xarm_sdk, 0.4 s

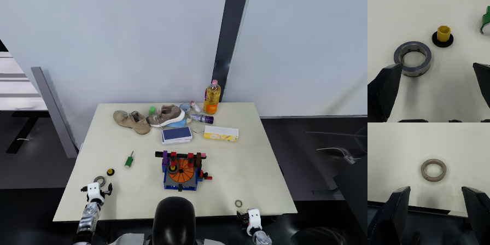R 208 -316 26, 83 23 -51, 26 -97 -2, 53. L 269 384 58, 88 19 -43, 22 -97 3, 74. Camera -84 -17 987, 66 2 -75, 7 -100 3
right.set_servo_cartesian([208.1, -316.4, 25.9, -177.8, -59.3, 13.2])
right.set_gripper_position(526)
left.set_servo_cartesian([269.1, 383.9, 57.7, 176.2, -64.4, 16.4])
left.set_gripper_position(742)

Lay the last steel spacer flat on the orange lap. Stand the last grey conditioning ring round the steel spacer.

right.set_servo_cartesian([208.8, -317.3, 29.9, -179.8, -60.0, 15.2])
right.set_gripper_position(534)
left.set_servo_cartesian([260.8, 403.0, 38.9, 179.1, -63.0, 19.1])
left.set_gripper_position(748)
